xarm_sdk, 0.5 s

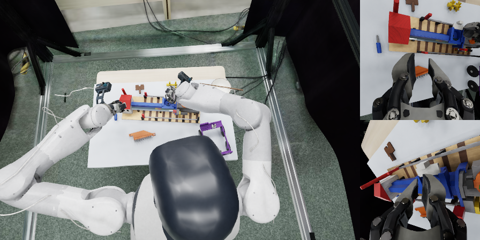R 551 43 110, 42 36 -83, -45 -71 -54, 5. L 459 260 224, 55 -30 -78, 0 -93 36, 20. Camera 9 16 1235, 33 -2 -94, -5 -100 0
right.set_servo_cartesian([551.1, 42.9, 110.3, -147.2, -7.6, -37.3])
right.set_gripper_position(32)
left.set_servo_cartesian([458.5, 260.3, 224.0, 155.4, -30.8, 13.4])
left.set_gripper_position(134)

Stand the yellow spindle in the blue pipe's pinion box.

right.set_servo_cartesian([599.5, 12.5, 115.3, -155.0, -22.4, -22.6])
right.set_gripper_position(148)
left.set_servo_cartesian([458.4, 260.4, 223.8, 155.4, -30.8, 13.4])
left.set_gripper_position(136)
